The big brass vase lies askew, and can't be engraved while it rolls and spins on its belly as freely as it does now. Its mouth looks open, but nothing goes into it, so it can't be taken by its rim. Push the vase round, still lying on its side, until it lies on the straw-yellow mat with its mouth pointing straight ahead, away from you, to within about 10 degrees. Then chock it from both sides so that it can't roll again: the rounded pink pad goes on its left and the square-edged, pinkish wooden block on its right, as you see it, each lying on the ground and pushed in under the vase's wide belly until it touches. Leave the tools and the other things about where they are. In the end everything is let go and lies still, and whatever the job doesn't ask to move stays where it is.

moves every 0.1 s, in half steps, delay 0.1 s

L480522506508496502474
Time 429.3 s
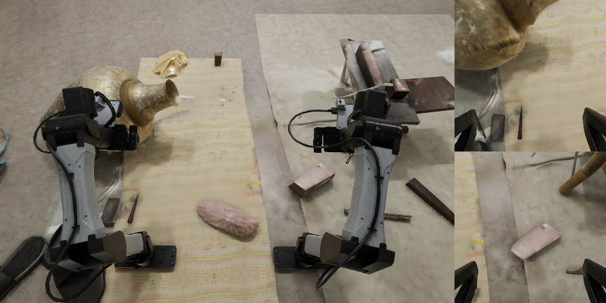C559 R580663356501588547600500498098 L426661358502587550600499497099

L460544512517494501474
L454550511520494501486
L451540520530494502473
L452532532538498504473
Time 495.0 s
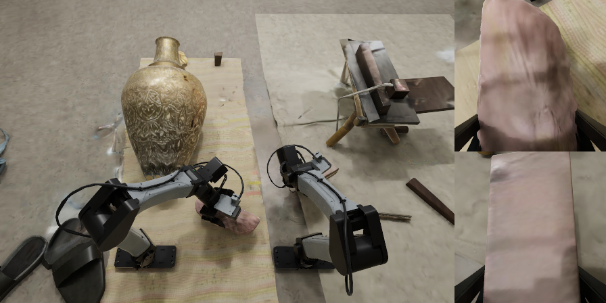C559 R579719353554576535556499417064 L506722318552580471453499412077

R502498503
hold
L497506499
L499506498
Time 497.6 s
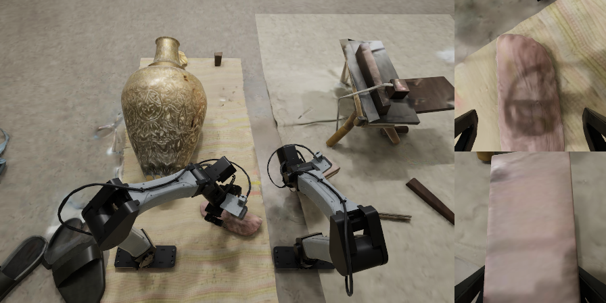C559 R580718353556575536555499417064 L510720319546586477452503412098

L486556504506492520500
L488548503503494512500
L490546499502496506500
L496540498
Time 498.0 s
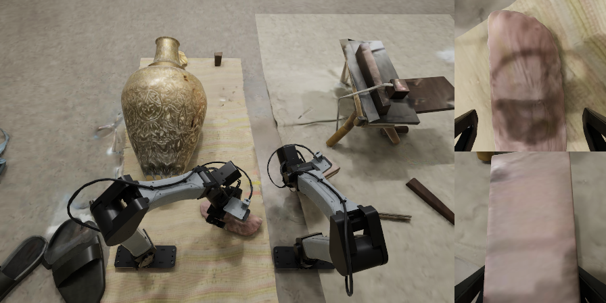C559 R580718353556575536555499417064 L509726320537591481454500411098

L496540498
L496534498
L496530498
L496528498
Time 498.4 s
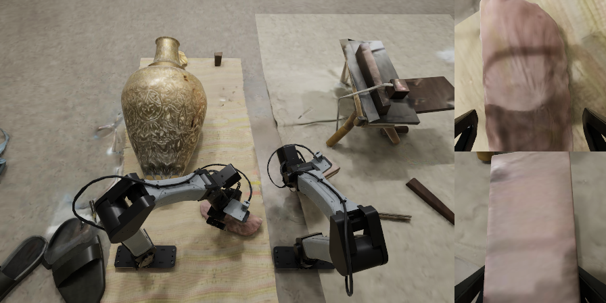C559 R580718353556575536555499417064 L509731320537591481455500411098

L495530496
L494530494
L494528494
L494520494
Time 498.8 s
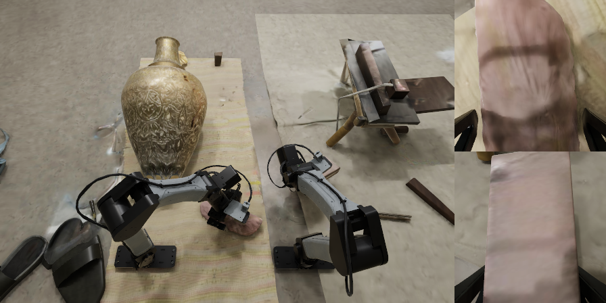C559 R580718353556575536555499417064 L509733320538591481455501411098

L494516494
L491514494
L491514494
L490514492
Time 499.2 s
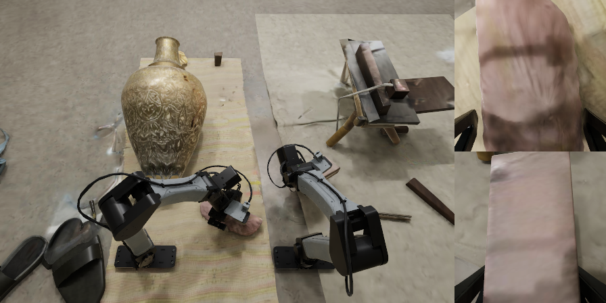C559 R580718353556575536555499417064 L509734320538591482455501411098

L490514492
L491512494
L495508496
hold
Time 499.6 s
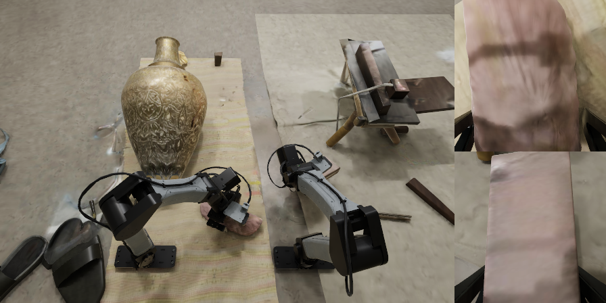C559 R580718353556575536555499417064 L508735320537591481455500411098

hold
hold
hold
L499500498500500500461
L499500498500500500461
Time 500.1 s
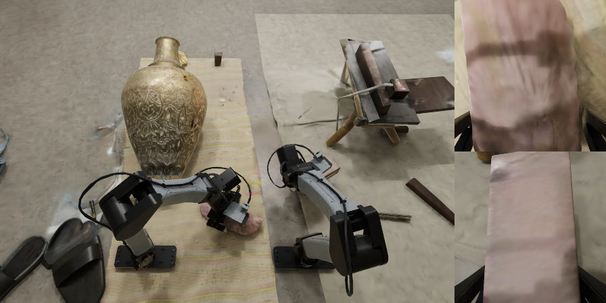C559 R580718353556575536555499417064 L508736320537591482455500411090

L499500498500500500479
L499498498500500500481
L499498498500500500481
L500498500500500500481
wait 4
L503490501
L503482501
L503468501
L503456501
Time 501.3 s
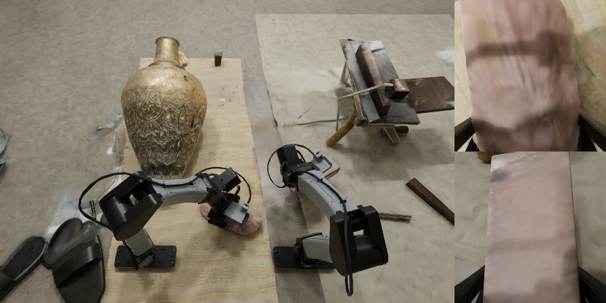C559 R580718353556575536555499417064 L508736320537591482455500410079

L503438501
L509426506
L513436508503500493490
L512454507
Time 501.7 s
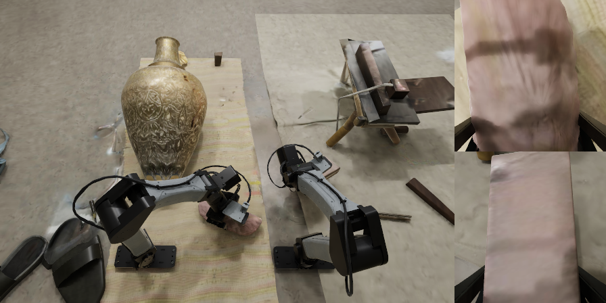C559 R580718353556575536555499417064 L507730319535592481455499411079

L508472504
L508478504
L512476507503500493490
L513476508503500493490
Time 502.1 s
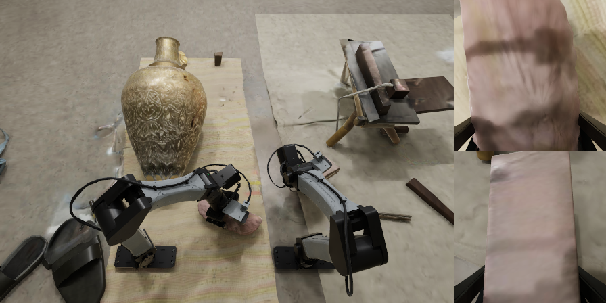C559 R580718353556575536555499417064 L507729319534592481455498411079

L513476508503500493490
L512480507503500493490
L505490504
hold
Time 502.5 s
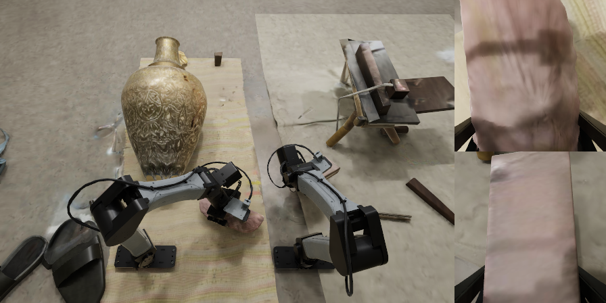C559 R580718353556575536555499417064 L508726320536591482455500411079

hold
hold
hold
hold
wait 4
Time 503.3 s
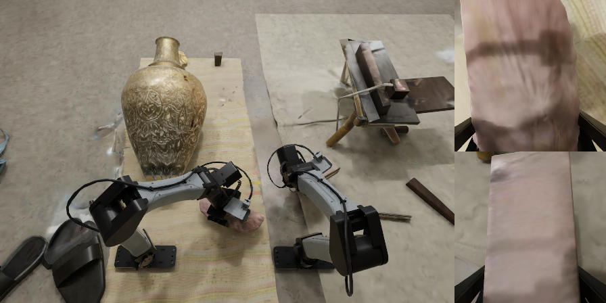C559 R580718353556575536555499417064 L508725320537591482455500411079

hold
R487498509500492500490 L486476504500492500490
R473494518500486500490 L474448508502482499490
R463492524500480500490 L466426513502476496490
R453490531500476500490 L460416519502470496490
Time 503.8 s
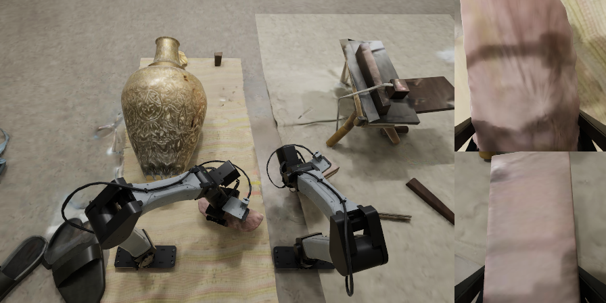C559 R579718353555575537558498418064 L507721320539591484458502409079

R449486536503474501490 L457420521500470500490
R448484541503476501490 L458424523498470501490
R449482546504476502490 L452426525501468502490
R449482546504476502490 L442430524503466501490
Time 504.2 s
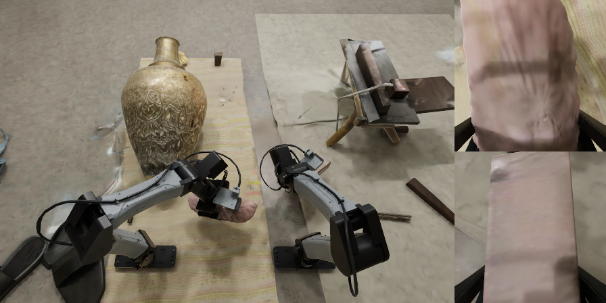C559 R573718356550575542567497426064 L501708322544589490471503404079

R448482544504474502490 L434432524503466501490
R446482545504474502490 L428438528504466499490
R444482546504474502490 L424446531506468501490
R444482546504476502490 L419452530507468500490
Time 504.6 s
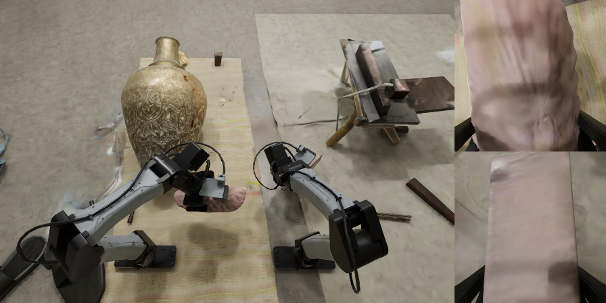C559 R567717359545576547575496434064 L491698326547588499488505401079

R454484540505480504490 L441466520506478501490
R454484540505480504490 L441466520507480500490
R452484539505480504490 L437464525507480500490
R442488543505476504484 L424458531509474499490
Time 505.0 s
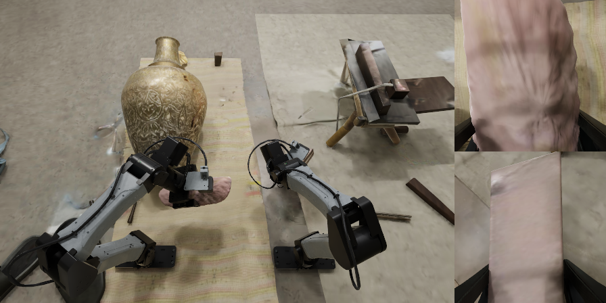C559 R562714364541575553581497442053 L480693329547588507503507400079

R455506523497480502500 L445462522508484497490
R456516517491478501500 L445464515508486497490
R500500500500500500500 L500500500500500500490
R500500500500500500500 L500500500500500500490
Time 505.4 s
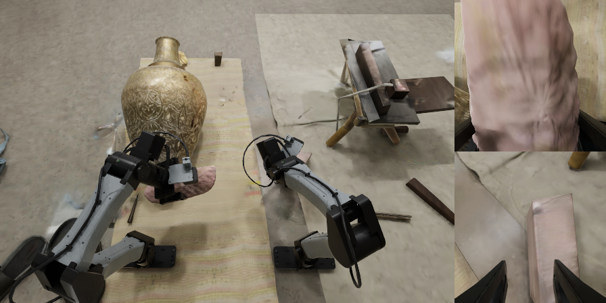C559 R558712368537572558585499448044 L470688332547587516516510402079

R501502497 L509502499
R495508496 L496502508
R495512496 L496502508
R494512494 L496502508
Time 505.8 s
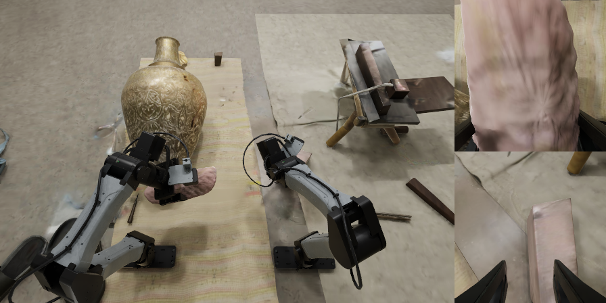C559 R558711368538571560585499447044 L471687331548587515514510401079

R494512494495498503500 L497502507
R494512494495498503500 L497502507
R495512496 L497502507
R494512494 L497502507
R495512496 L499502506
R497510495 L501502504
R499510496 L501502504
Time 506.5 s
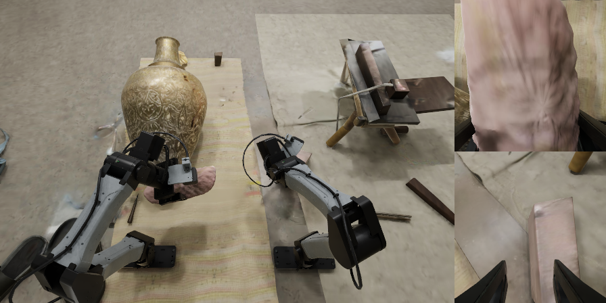C559 R558711368537571560585500448044 L471687332548587515515510402079

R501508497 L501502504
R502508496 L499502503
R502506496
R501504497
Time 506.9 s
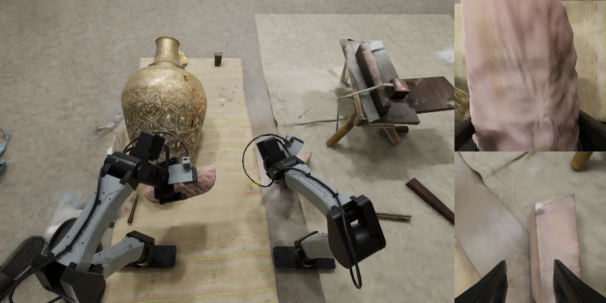C559 R558712368536572559585500448044 L471688332548587516515510402079

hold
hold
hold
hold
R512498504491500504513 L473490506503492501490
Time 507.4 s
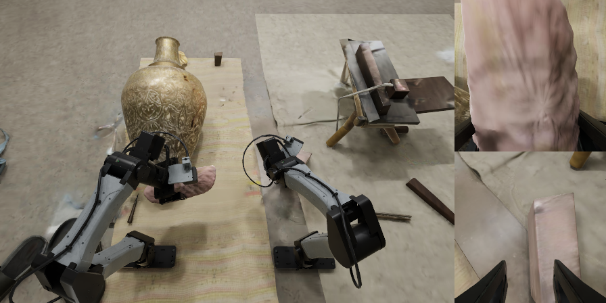C559 R558712368536573558585499448044 L471688332547587516515510402079

R522498507482500509513 L446480512504484499490
R521496510482500509507 L443476511504484499490
R517490515481498515514 L438464505508486497490
R515490516478494517514 L439456502511488498490
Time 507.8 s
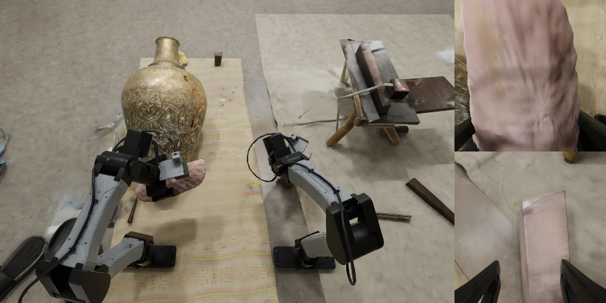C559 R562713368536578551584498445060 L462687336544587521526510404079

R514490514478494514507 L447458499509490496490
R513490513478492514514 L445464496508492497490
R510494508478492514514 L441470494508490497490
R511492509478492514507 L435472495506488498490
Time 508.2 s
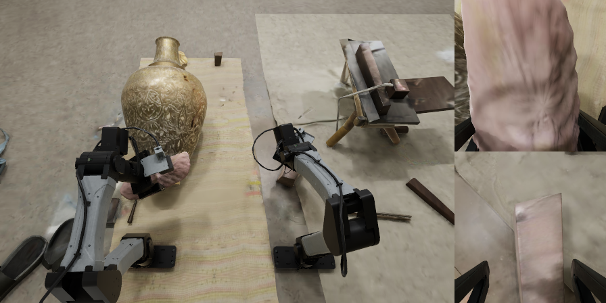C559 R566713370530586542583498444080 L450683338539587530538514409079

R514492510478494514514 L435478495506488498490
R514492510479492516514 L434480498506488498490
R514492510479492516507 L431486497504486499490
R509492506484492513500 L457486497504494499490
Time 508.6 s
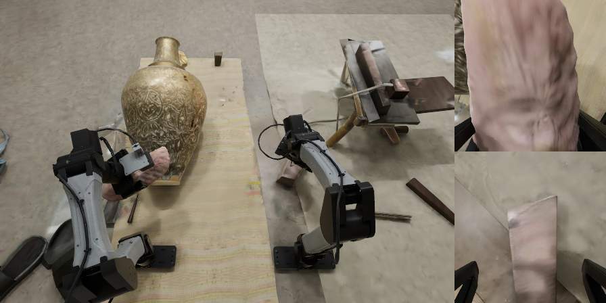C559 R569713371524592532583498444097 L436682339532587538551517416079

R498490504491492508500 L456488503507494500490
R493490500496492505500 L449490507507490500490
R493490504499494503500 L429492513507482500490
R496488508501494502500 L453490512506490498490
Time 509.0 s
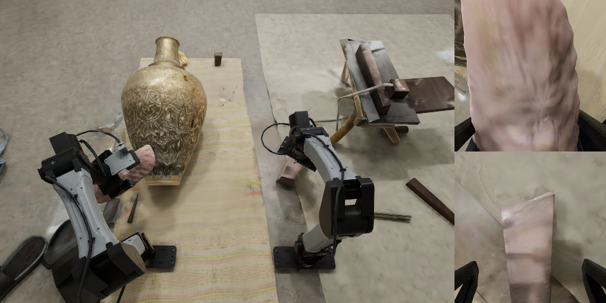C559 R570714371520594527584498445097 L425682339526587541559519422079

R497486509 L453492519506488498490
R497488509 L446494524505482497490
R499492506 L437496527504476495490
L429502535503474493490
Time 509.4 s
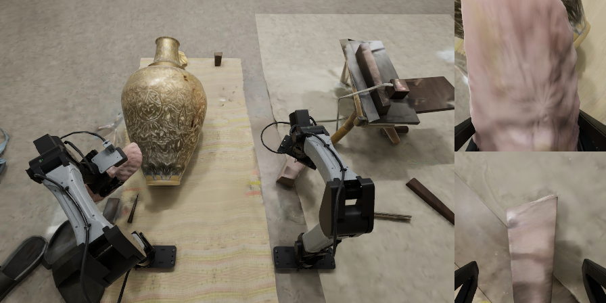C559 R570712371519594528585498447097 L415684341522588542568518428079

L427504538501472494490
L430504539501470494490
L427506541502468496490
L424510541501464497490
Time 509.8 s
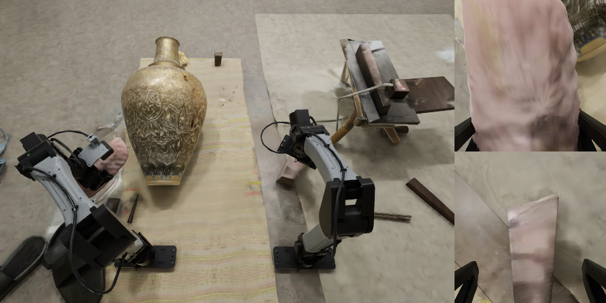C559 R570712371519594528585498447097 L404687347519588544578514439079

L425510540499466498490
L427514546498464497490
L429518552499462498490
L437518549499464498490
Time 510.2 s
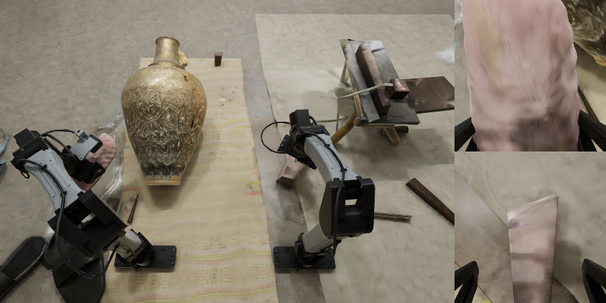C559 R570712371519594528585498447097 L393692353514589544587510452079

L446524557499464498490
L452526565499464498490
L456530575499464498490
L462532580501466497490
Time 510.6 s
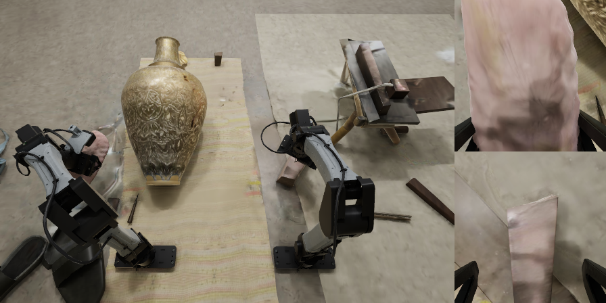C559 R570712371519594528585498447097 L385699360508590543595506468079

L466534582501464497490
L469534583502464499490
L470534585500464500490
L470534585500464500490
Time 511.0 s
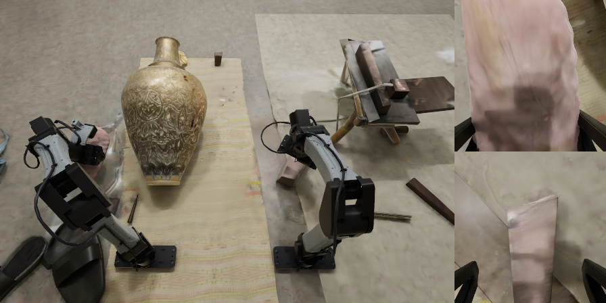C559 R570712371519594528585498447097 L382707371505591541599502484079

L468534586500464500490
L475538586502464499490
L481540584502464499490
L489536577501468502490
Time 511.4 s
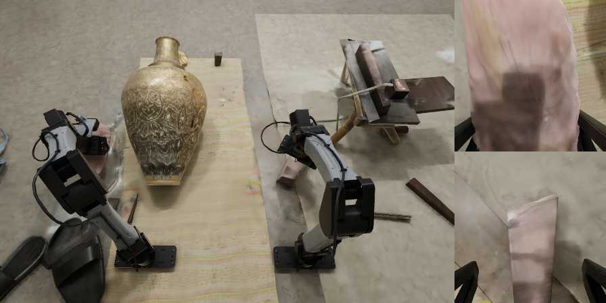C559 R570712371519594528585498447097 L379716383501592538600499500079

L502536573502472503490
L513536571505478504490
L509522554505484504490
L513524552505486504490
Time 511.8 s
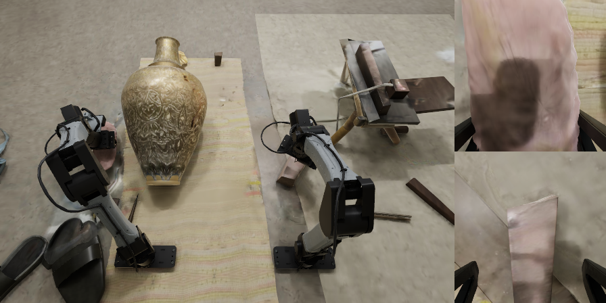C559 R570712371519594528585498447097 L382724392497593537599498511079

L510522548504486507490
L512522547504488507490
L509516539503492505490
L505516533505494504490
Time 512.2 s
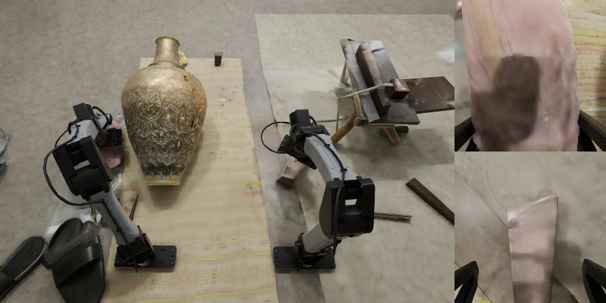C559 R570712371519594528585498447097 L386729398495593537599499516079

L499514527505494504490
L499514524504494507490
L502514521503496505490
L505516516
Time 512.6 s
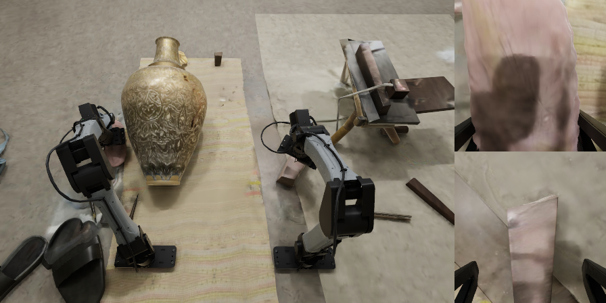C559 R570712371519594528585498447097 L386731400494592538598499519079

L505522511
L504526507
L505530504
L507526503
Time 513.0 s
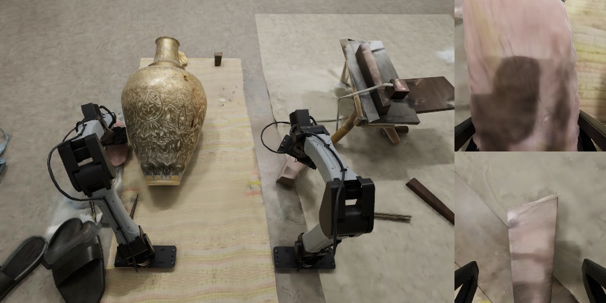C559 R570712371519594528585498447097 L387733402493592539598499520079

L505518504
L502512503
L501510504
L502510503
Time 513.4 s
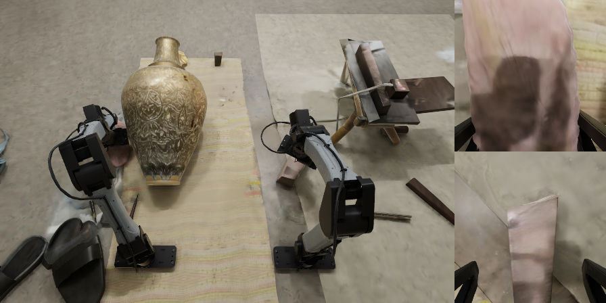C559 R570712371519594528585498447097 L387735402493592539598499520079

L501510502
L503508501
L502506499
L502504499
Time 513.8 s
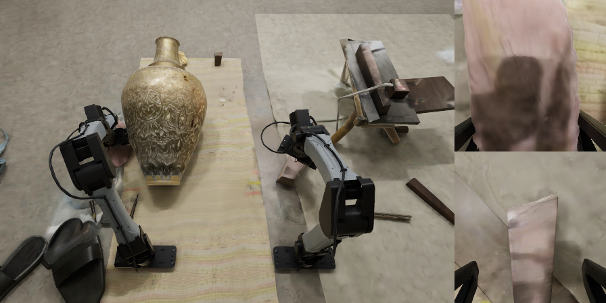C559 R570712371519594528585498447097 L387735402492592539598500520079

L502504499
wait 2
R499516498 L501506497
R498534497 L502508499
R497550492 L496508498500500500516
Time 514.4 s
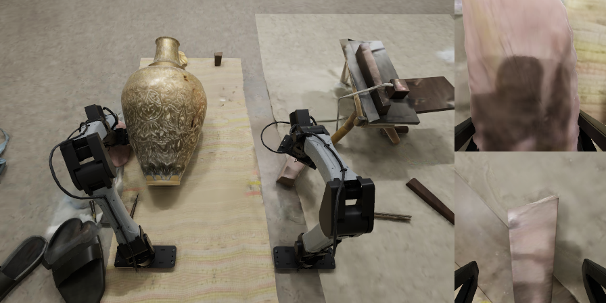C559 R570712372519594528585499447097 L387735403492592539598501520079

R496564486 L493508497499500498516
R495562489 L495506496497500499513
R497558495 L497506495
R498556497 L498486482
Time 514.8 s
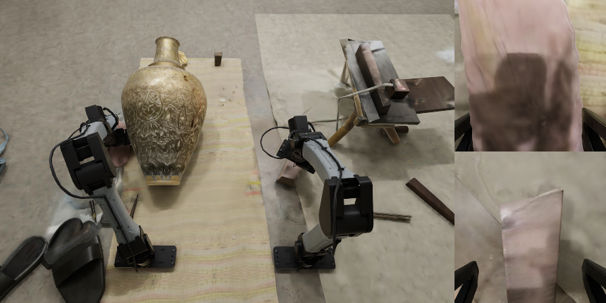C559 R570719371519594528585499447097 L387736403492592539598501520093

R498556497 L497468471
R498556494 L499452458
R498556494 L501434451
R498550494 L493418457
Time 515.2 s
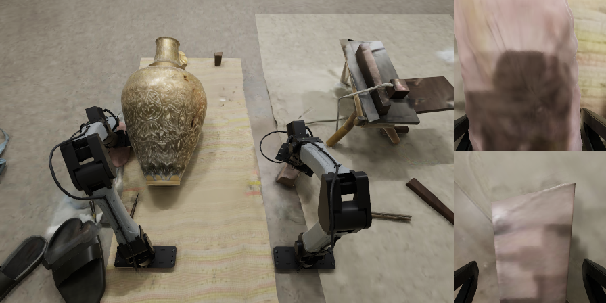C559 R570726371519594529585499447097 L389736400492593537598500520093

R498544494 L486414464
R498536494 L485424469
R499530491 L491444475
R498528489 L491448479
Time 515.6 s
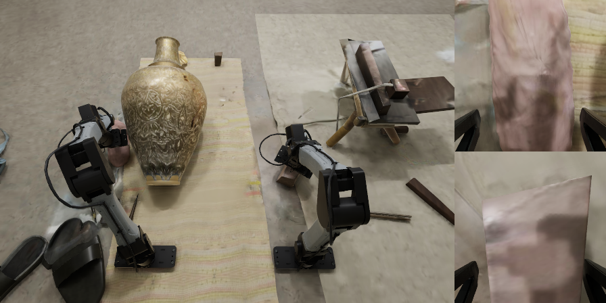C559 R570730372519594529585500447097 L387728396491593537598501520093

R498528487 L490446485
R499530484494500499500 L488438489506502501500
R499530484493500500500 L487432492508502502500
R499528484493500500500 L487430494510502501500
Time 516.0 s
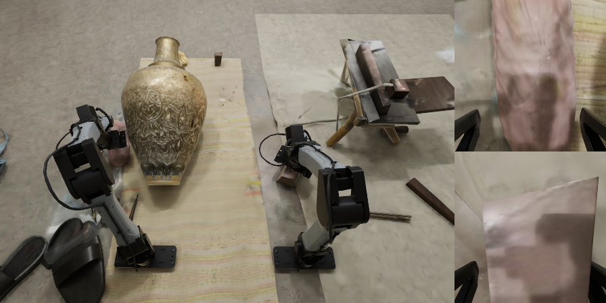C559 R570731372519593530585500447097 L387727393492594534598501520093

R499528484494500499500 L488432496510502501500
R498528482494500499500 L488434496508502502500
R498526482494500499500 L491442497508502502500
R499524484493500500500 L492446496508502502500
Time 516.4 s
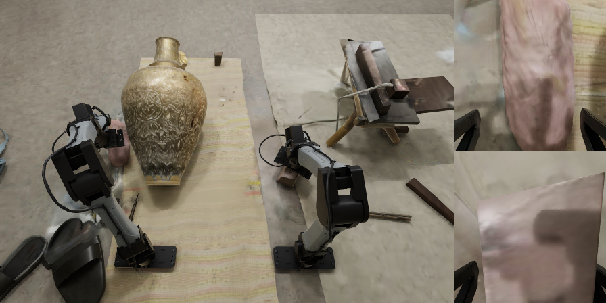C559 R570732372519593530585500447097 L386724392492593535598501520093

R499522484493500500500 L493450497508502502500
R499522484493500500500 L493452497507502500500
R499518484 L493454497507502500500
R498510489 L492454498507502500500
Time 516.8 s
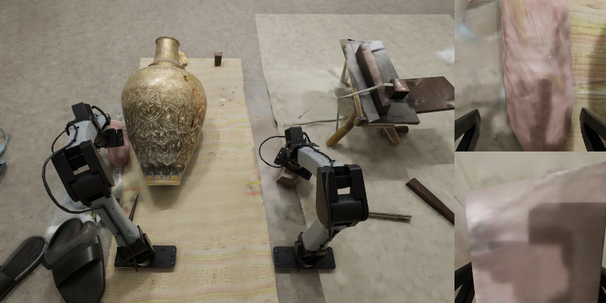C559 R570734371519594528585499447097 L386723392492593535598500520093

R498504497 L491458501508502502500
L497470502506502501500
L500490500
L503504498
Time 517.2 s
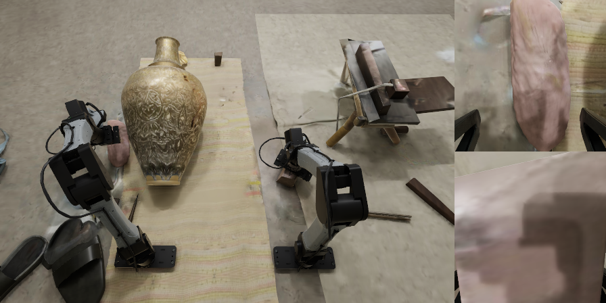C559 R570735370519594527585498447097 L385717392492592539598501519093

L502508499
L500508500
L500508500
L500506500
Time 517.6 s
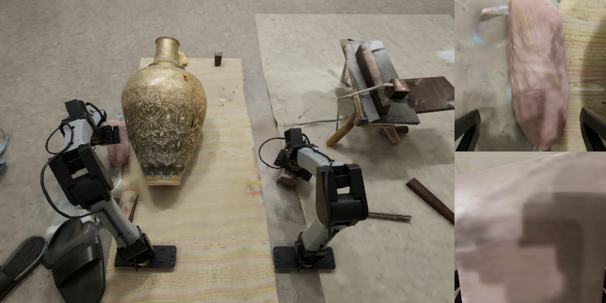C559 R570735370519594527585498447097 L385717392492592539598500519093

L500506500
L500506500
L500506500
L500506500
L500506500
R500500500500500500460 L500506500
R500500500500500500460 L500506500
R500500500500500500466 L500506500
R502500499499500498476 L500506500
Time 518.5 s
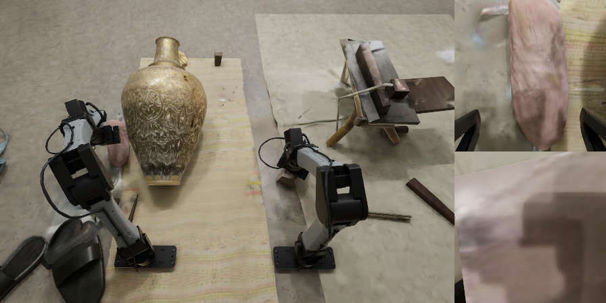C559 R570735370518594528585499447069 L385717392492592539598500519093

R502500499499500498476 L500506500
R502500499499500498476 L500506500
R502488499 L500506500
R502476499 L500506500
R502452499 L500504500
R500430500
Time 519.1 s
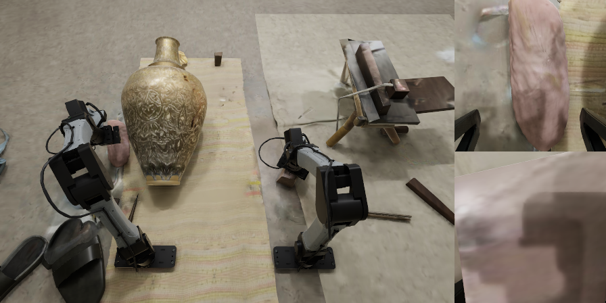C559 R570734370519595527585498447069 L385717392492592539598500519093

R502434503
R500438514510500501490
R500446522514500500490
R499452524517500501490
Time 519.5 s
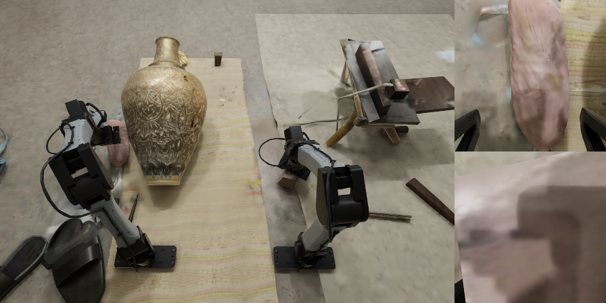C559 R570732367519596520585494447069 L385717392493592539598500519093

R500452529517500501490
R499452532519500500490
R500456529517500501490
R500470522513500501490
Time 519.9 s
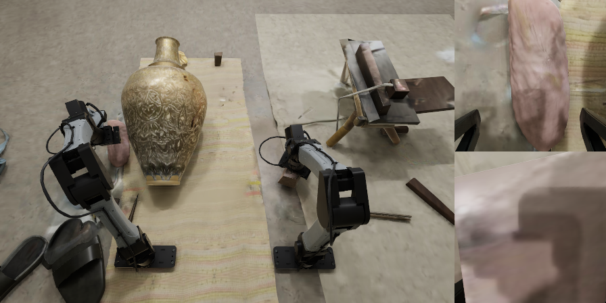C559 R570729368519595523585496447069 L385717392493592539598500519093

R502488511
R502502503
R502504503
R502504503
